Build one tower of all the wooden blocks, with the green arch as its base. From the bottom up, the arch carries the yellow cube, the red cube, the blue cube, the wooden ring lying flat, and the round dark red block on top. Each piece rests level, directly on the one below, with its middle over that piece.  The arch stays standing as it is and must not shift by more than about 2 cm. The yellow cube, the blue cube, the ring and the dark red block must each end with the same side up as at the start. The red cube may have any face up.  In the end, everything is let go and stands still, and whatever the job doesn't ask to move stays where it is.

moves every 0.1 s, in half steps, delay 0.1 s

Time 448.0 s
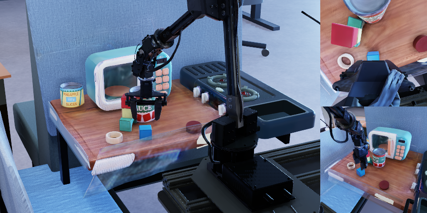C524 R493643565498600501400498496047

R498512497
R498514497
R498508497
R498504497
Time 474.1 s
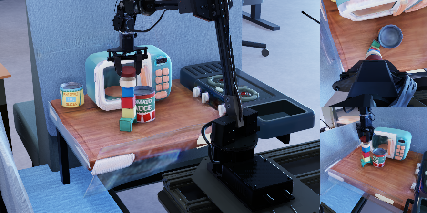C524 R482619581499600501403499474041

hold
R498496504
R498496504
R500496503
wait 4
R503504500
R505510504
R506510505
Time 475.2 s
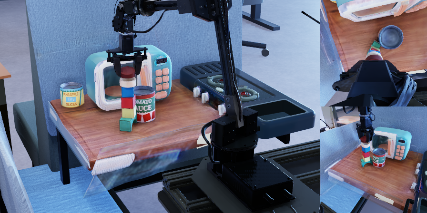C524 R481620581498600501403499474041

R510514503
R510512503
R507510503
R504510502
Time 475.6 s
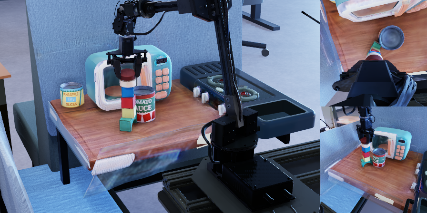C524 R481621581498600502403498474041

R503508500
R503504500
R504502502499500498516
R504502502497500500516
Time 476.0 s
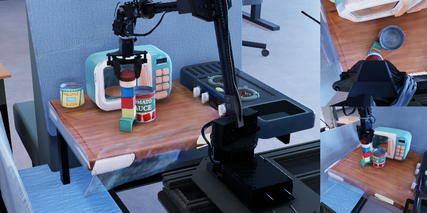C524 R481622581498600502403498474043

R503504500497500500511
hold
hold
hold
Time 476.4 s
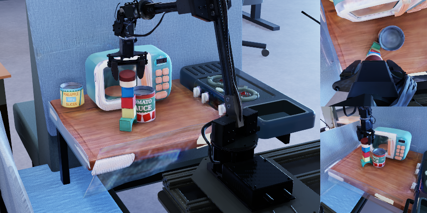C524 R481623581498600501403499474055

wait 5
R500486500
R498472501
R503452493
R507434490
R513448483
